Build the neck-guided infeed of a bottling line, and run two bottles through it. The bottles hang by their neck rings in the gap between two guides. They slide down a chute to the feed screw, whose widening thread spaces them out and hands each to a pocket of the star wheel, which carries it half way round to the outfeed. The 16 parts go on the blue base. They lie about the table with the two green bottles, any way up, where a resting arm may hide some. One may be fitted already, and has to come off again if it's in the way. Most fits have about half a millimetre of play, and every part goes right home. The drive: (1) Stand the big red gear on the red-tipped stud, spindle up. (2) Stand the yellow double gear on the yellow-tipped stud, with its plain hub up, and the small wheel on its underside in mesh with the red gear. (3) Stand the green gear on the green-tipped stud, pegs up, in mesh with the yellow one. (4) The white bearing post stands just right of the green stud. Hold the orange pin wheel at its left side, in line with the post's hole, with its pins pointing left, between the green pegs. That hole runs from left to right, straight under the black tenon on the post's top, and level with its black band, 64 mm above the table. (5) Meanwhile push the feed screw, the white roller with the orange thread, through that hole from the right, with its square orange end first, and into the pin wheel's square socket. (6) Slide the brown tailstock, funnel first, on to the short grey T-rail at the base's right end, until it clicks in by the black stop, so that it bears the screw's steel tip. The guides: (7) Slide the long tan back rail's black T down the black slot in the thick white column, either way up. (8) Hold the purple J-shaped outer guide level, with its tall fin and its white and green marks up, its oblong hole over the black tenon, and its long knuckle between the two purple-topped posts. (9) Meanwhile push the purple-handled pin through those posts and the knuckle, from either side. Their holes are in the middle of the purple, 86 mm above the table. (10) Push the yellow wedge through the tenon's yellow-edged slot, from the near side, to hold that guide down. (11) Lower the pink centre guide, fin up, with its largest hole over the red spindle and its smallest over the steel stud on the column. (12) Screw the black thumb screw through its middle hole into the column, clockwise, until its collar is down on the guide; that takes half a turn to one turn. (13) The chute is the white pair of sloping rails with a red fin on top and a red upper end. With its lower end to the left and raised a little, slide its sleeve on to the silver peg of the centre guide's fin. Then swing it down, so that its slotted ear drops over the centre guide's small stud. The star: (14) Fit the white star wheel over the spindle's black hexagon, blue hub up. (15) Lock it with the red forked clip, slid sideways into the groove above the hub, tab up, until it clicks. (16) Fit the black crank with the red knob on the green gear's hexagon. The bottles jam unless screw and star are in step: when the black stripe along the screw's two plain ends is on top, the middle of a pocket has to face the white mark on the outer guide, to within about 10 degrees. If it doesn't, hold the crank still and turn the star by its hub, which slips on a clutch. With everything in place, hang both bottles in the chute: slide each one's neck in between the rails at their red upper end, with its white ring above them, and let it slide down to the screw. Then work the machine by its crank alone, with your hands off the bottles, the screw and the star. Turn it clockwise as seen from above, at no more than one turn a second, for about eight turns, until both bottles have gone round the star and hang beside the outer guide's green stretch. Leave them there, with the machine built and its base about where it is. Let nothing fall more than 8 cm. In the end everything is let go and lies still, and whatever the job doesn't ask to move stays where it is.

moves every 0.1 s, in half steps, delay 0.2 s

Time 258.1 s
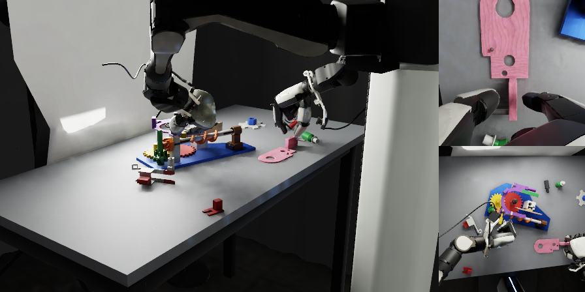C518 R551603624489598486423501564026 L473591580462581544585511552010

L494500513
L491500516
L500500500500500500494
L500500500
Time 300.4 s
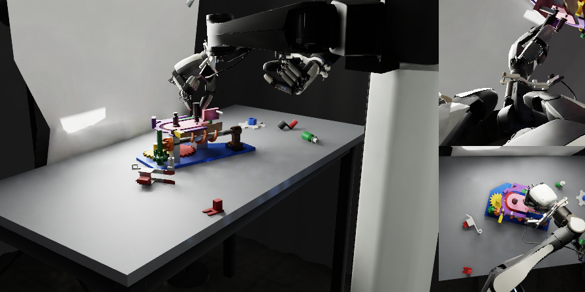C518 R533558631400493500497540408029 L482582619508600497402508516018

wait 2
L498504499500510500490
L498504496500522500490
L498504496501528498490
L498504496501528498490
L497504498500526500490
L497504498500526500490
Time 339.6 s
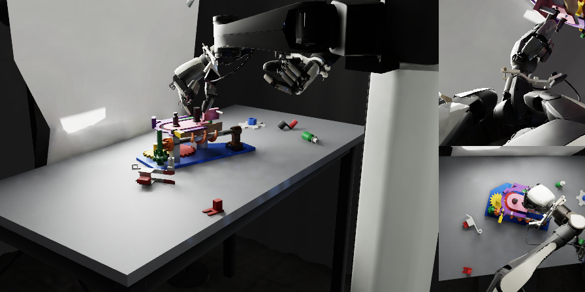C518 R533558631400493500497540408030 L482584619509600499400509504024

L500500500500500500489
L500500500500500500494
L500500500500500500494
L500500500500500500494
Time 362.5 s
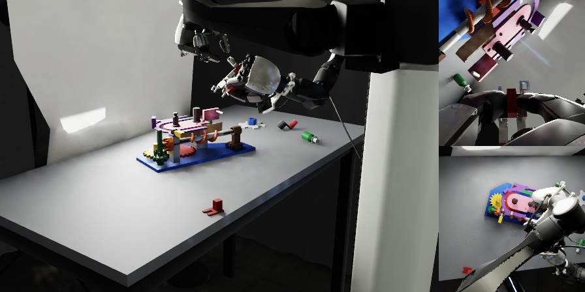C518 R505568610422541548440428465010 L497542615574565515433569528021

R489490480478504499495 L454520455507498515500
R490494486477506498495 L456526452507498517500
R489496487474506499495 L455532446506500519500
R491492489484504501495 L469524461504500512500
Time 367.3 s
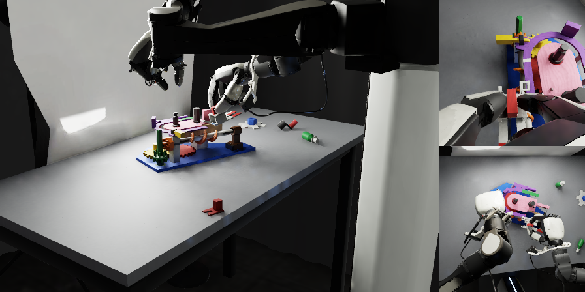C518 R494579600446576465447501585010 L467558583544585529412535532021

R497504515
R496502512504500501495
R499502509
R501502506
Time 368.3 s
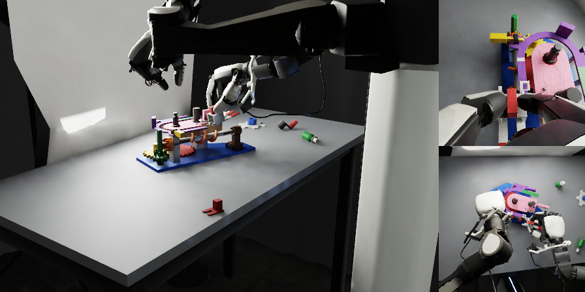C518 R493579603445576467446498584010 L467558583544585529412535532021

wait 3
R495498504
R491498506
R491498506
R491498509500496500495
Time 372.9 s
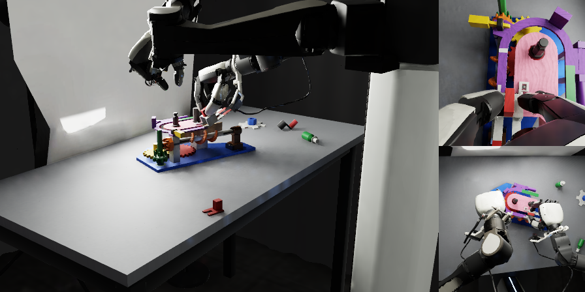C518 R486582610461588472438498579015 L467558583544585529412535532021

R501502498500500500505
hold
hold
hold
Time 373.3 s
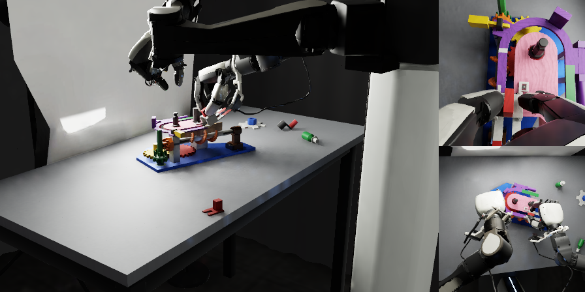C518 R486582610461588472438498579016 L467558583544585529412535532021

R502478501 L487516484
R502456501 L475530470
R500434503499502502500 L464542455
R500422507500506503500 L460546449
R499446509498506503500 L475530465
R512480531499510502506 L483520476
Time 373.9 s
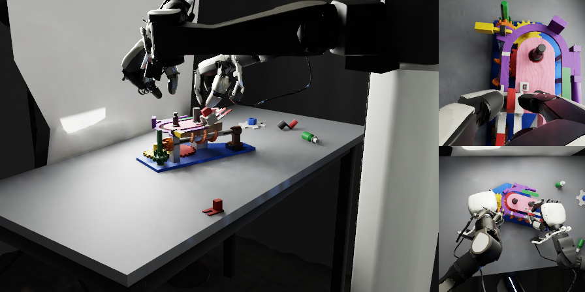C518 R487575610463588472438499579016 L462564578544585529412535533021

R530506555500516497506 L484518481
R539514567501518496506 L484518481
R540518575501520496511 L484516481
R539520577502520497510 L488512486
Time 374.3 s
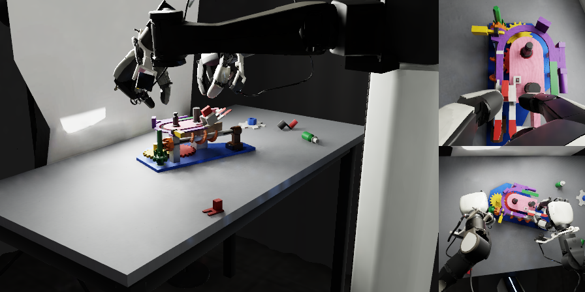C518 R489571615460588474443499582017 L458569573544585529412535533021

R541522580502522497508 L489512487
R530516558502516497506 L493508493
R531516556501516496511 L493506493
R535520561501520496510 L495506494
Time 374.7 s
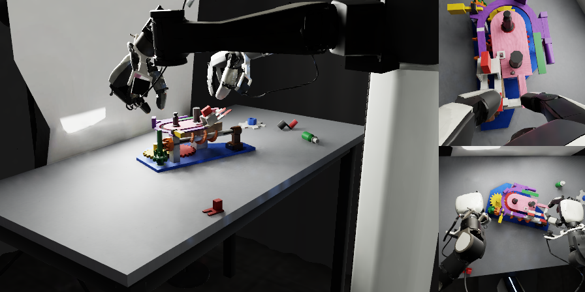C518 R495574626459589479453500588022 L456571570544585529412535533021

R538524571501524496508 L493508493
R543526577502526494512 L493506493
R543524577502526494511 L495504494
R542524576501526496509 L496504495
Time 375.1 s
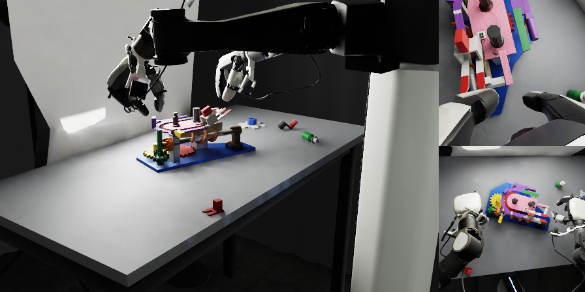C518 R500577636459590484464501593028 L455572569544585529412535533021

R542524576501524496512 L498504496
R543524574502524494511 L498504496
R543522574502526494509 L498504496
R543522574502526494508
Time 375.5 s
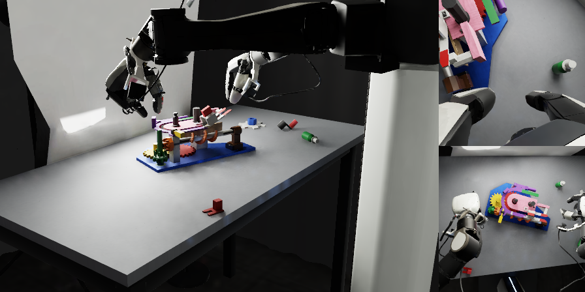C518 R507582649459591490479501598035 L455573568544585529412535533021

R541524573502524494507
R541524573502524494506
R540524572501524496505
R540526572501524496505
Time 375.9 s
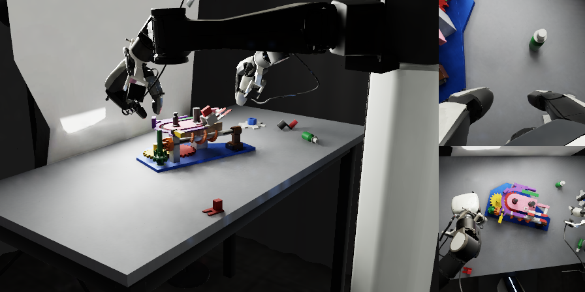C518 R514586662461592496494502600039 L454573568544585528412535533021

R535524564501520496505
R534522563501518496500
R534522566501518496500
R530520555501514496500
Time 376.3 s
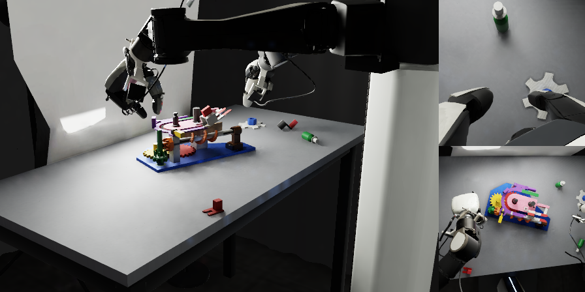C518 R521590675464593502509501600040 L454573568544585528412535533021

R525522547501512498500
R520522541501510498500
R516518529500506497500
R507522517500506497500
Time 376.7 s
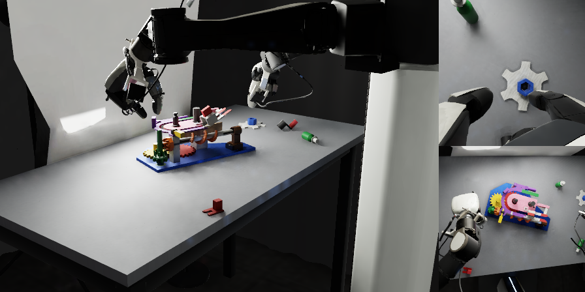C518 R526594685465594506519501598040 L454573568544585528412535532021

R502528511
R499524504500504497500
R497522500
R497520500500504500500
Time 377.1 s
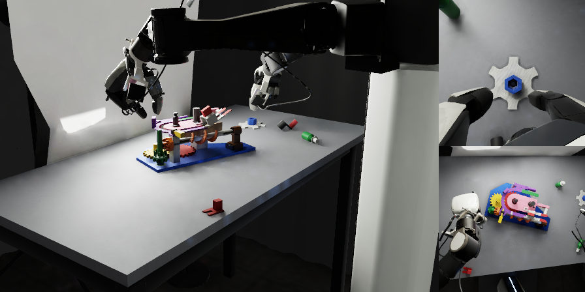C518 R528598689467594508523500597040 L454573568544585529412535532022

R500518500
R498518499
R496516499
R496514499
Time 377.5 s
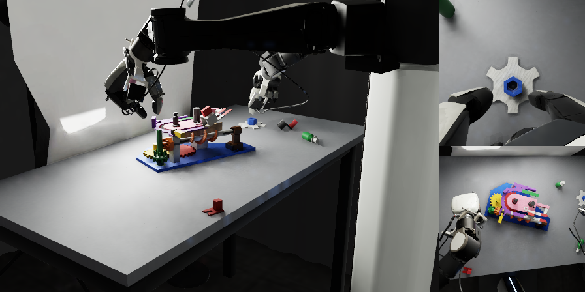C518 R528601689467594508525500597040 L454573568544585529412535532022

R497512498
R498512499
R498510499
R500506500
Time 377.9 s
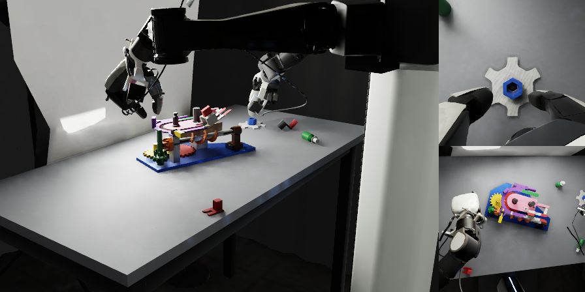C518 R527603689467594508525500597040 L454573568544585529412535532022

hold
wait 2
R500514500
R497524500501498498500
R498522499
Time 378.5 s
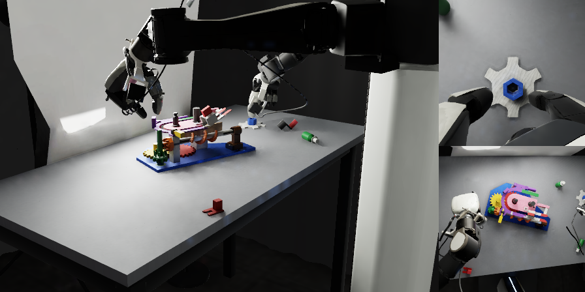C518 R527604689467594508525500597040 L454573568544585529412535532022

R495520497
R495518497
R497516498
R497514498
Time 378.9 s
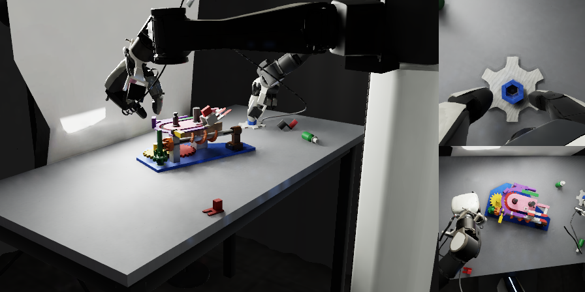C518 R527607689467594508525500597040 L454573568544585529412535532022

R497514500
R497512500
R498510499
R498508499
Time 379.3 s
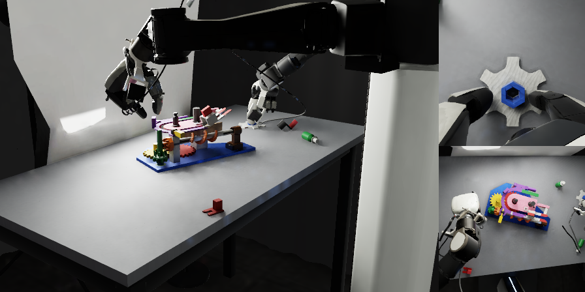C518 R526610689468594508525500597040 L454573568544585529412535532022

R498508499
R498506499500500500460
R498502499500500500460
R500500500500500500473
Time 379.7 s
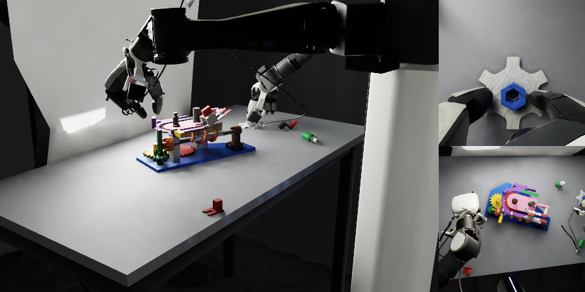C518 R526611689467594508525500597036 L454573568544585529412535532022

R500500500500500500478
R500500500500500500478
R500500500500500500478
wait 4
R500476500
R502452501
R497422500502496501490
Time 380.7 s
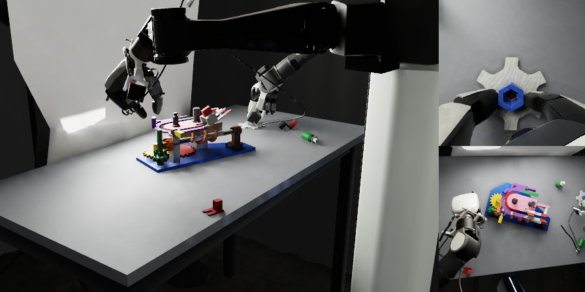C518 R526611689468594508524500597026 L454573568544585529412535532022

R496402502502492504490
R489388492502486504490
R483380483502480504490
R468390462501478506490
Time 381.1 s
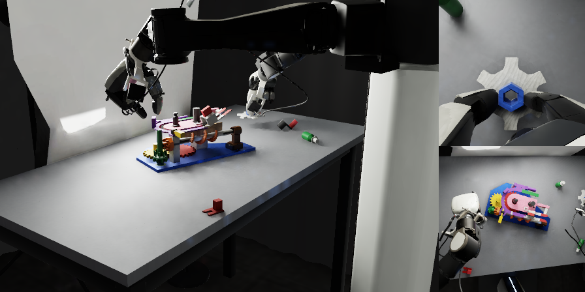C518 R524597686470595505516500599026 L454573568544585529412535532022

R458402446500476507490
R454434440498476506490
R452458439498478506490
R453472438499478504490
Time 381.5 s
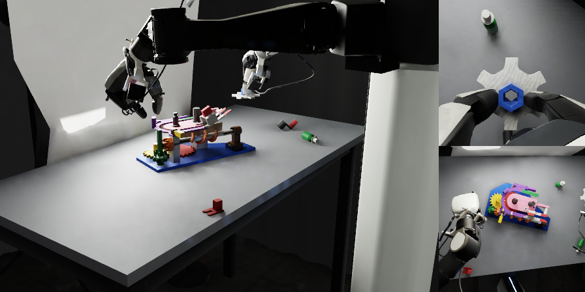C518 R518581679469595501502499600026 L454573568544585529412535532022

R465480453498484503490
R461484448499482502490
R457486443499478502490
R450484433499474502490
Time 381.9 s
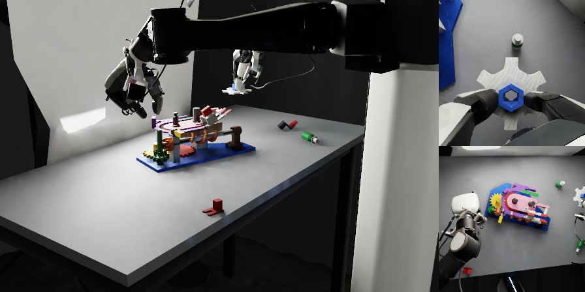C518 R511576668468595496488500599026 L454573568544585529412535532022

R460488449500482503490
R461490448500482503490
R458494441499478502490
R451492434499476502490
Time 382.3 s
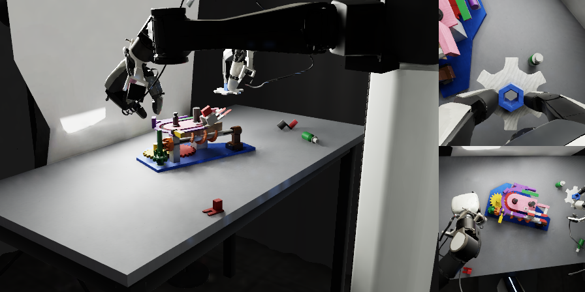C518 R504574660468594492476500597026 L454573568544585529412535532022

R463492449499482502490
R461494448499482502490
R456494442499478502490
R450494435499476502490
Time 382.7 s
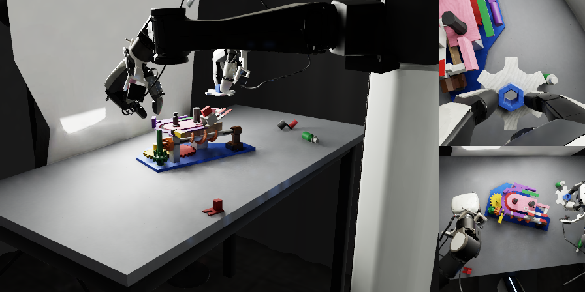C518 R497574650469594488463500593026 L454573568544585529412535532022

R444492426499474502490
R446492427499476502490
R447492426499476502490
R464494447499484502490
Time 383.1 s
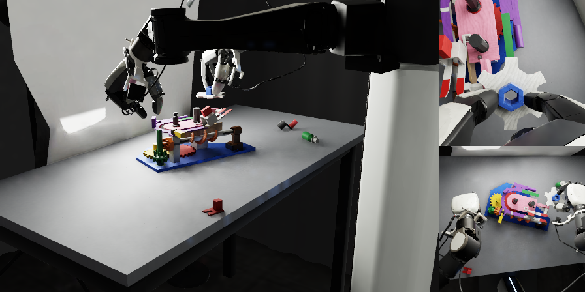C518 R489573639471594484451500587026 L454573568544585529412535532022

R461494448499484502490
R457492443499482502490
R450490435499480502490
R462492446499484502490
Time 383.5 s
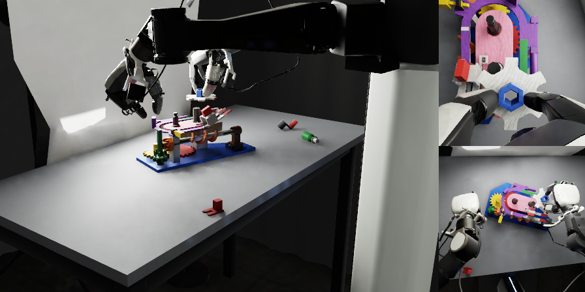C518 R482573629474594480441501581026 L454573568544585529412535532022

R462490443499484502490
R457490440500482500490
R454488440499484502490
R453484435498484503490
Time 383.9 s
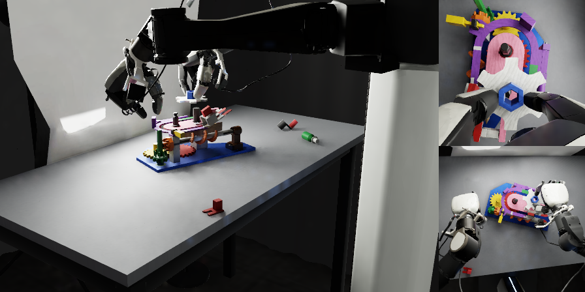C518 R476572620476594477433501574026 L454573568544585529412535532022

R458484438499484502490
R469486454499488502490
R477502467499492502490
R485516477500494500490
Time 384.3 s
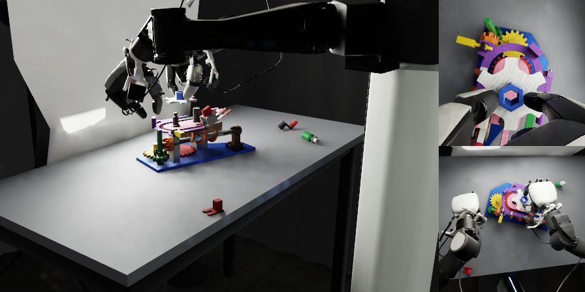C518 R468571611478594475426501567026 L454573568544585529412535532022

R489516485
R495520489500496500490
R497518493
R501516498
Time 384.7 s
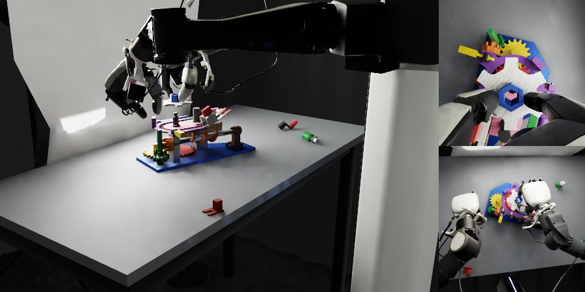C518 R466572607479594474423501564026 L454573568544585529412535532022

R502516501501498498490
R499514502
R499512502
R500510500
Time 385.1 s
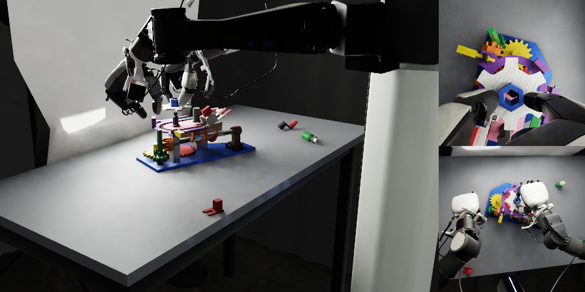C518 R466575606479594474423501563026 L454573568544585529412535532022

R500508500
R500508500
R500504500
hold
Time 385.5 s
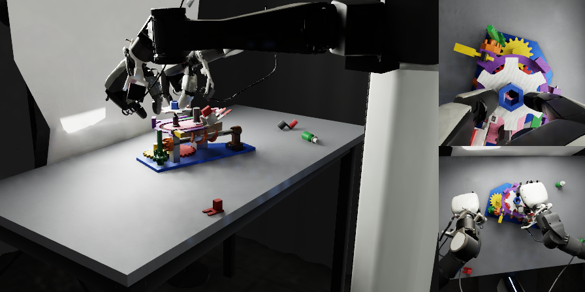C518 R466577607479594474422501563026 L454573568544585529412535532022

hold
hold
R500500503500500503490
R501500506
R503504507503500502490
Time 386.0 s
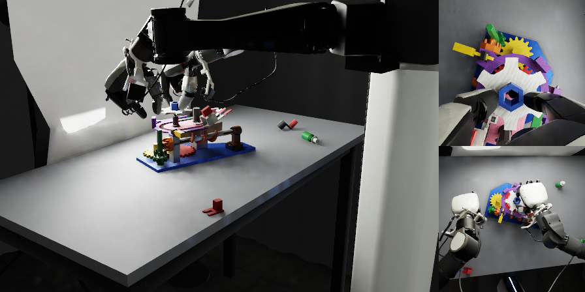C518 R465577607479594474422500563026 L454573568544585529412535532022

R504504508
R504502505
R502502504
R502500504
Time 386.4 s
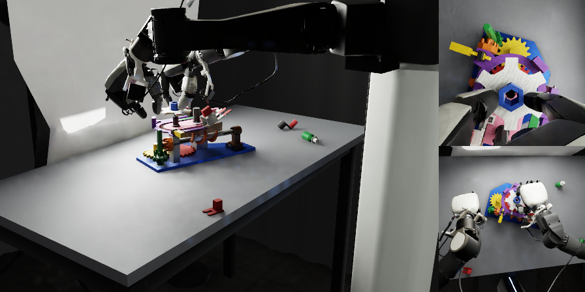C518 R465578607478594475422498563026 L454573568544585529412535532022

R502500504
hold
hold
hold
hold
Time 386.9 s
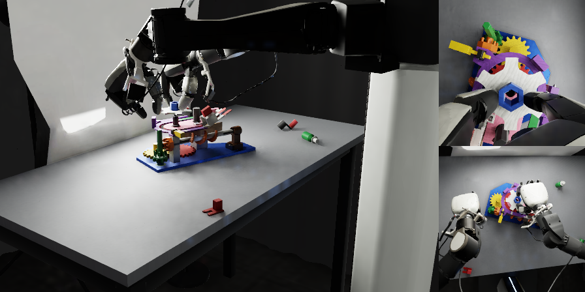C518 R466578608478594475422498563026 L454573568544585529412535532022

hold
R500506497
R501512496
R502514494
R501514496
R498514499
R498512499
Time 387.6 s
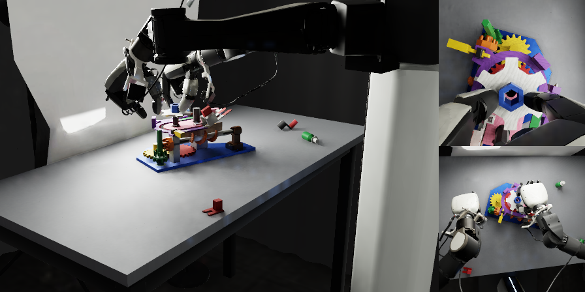C518 R466580608477594475423498564026 L454573568544585529412535532022

R498514496
R500516497
R500514497
R500516497
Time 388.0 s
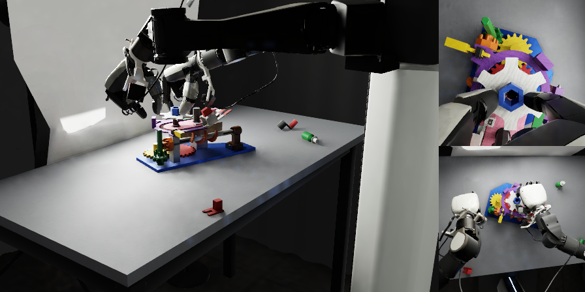C518 R466582608477594475423498563026 L454573568544585529412535532022

R500520497
R500500500500500500490
hold
hold
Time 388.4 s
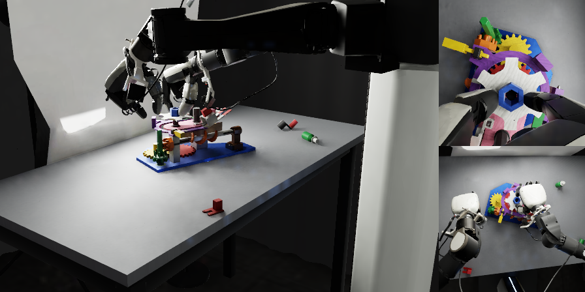C518 R466582608476594475423497563026 L454573568544585529412535532022

hold
R501504498500514500490
R501508496501530498490
R499506494504536498490
R499502492503536500490
R499504492501538498490
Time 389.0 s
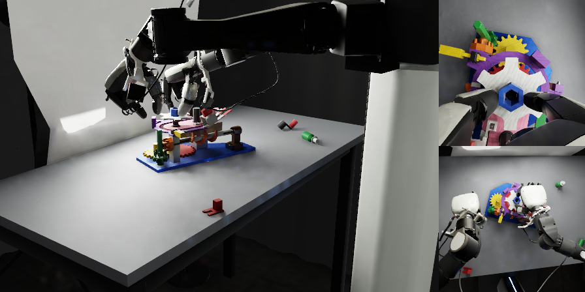C518 R466582608473594477431498573026 L454573568544585529412535532022

R499506492501538498490
R499504492501538498490
R498504489501536498490
R498504489501536498490
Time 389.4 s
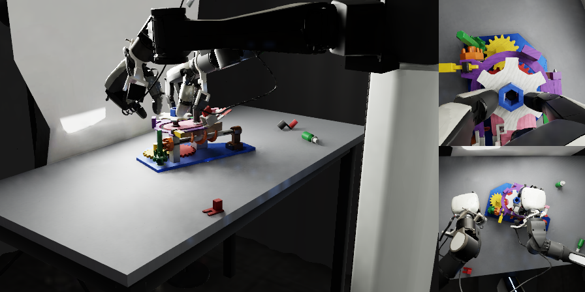C518 R466582607468594487455497589026 L454573568544585529412535532022

R498504489500538497490
R498504489500538497490
R496502488500536500490
R496498488503526500490
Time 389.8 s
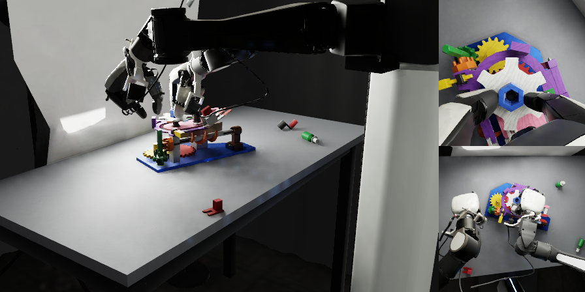C518 R466583607466594494477498597026 L454573568544585529412535532022

R498498489501514498490
R499502492500492500490
R501504496500476500490
R500502503500482500490
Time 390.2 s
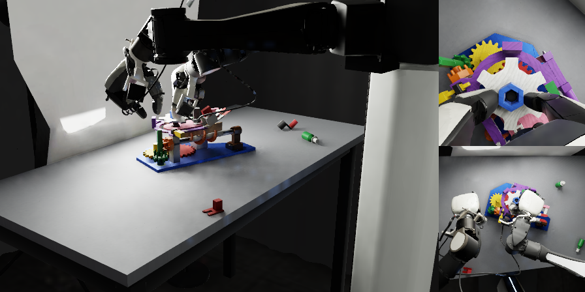C518 R466584607466594500491497600026 L454573568544585529412535532022

R501500506498492499490
R502500504
hold
hold
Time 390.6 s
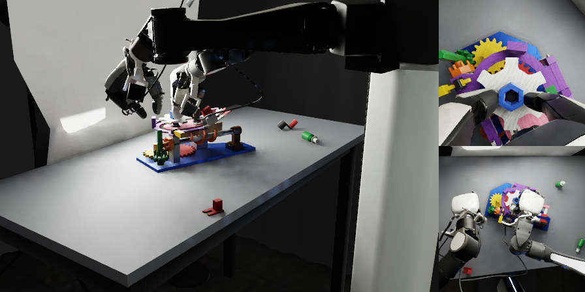C518 R466584607467594497482497598026 L454573568544585529412535532022

hold
R498504499
R498510499499502502490
R497510498
R500514497
R498516499
